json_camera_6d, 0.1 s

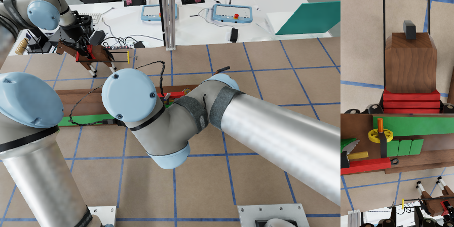R -136 -94 499, -25 -22 94, -97 4 -25, 27. L -427 -320 762, 5 41 91, 15 90 -41, 58. Camera 696, -5 -41 -91
{"right": {"position": [-0.136, -0.094, 0.499], "rotation": [-0.014, 0.974, 0.227, -0.968, 0.043, -0.246], "gripper": 0.027}, "left": {"position": [-0.427, -0.320, 0.762], "rotation": [0.988, -0.155, 0.017, 0.148, 0.898, -0.414], "gripper": 0.058}}

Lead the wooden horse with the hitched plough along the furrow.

{"right": {"position": [-0.136, -0.094, 0.498], "rotation": [-0.014, 0.974, 0.227, -0.968, 0.043, -0.246], "gripper": 0.027}, "left": {"position": [-0.427, -0.322, 0.758], "rotation": [0.988, -0.156, 0.018, 0.149, 0.898, -0.413], "gripper": 0.018}}
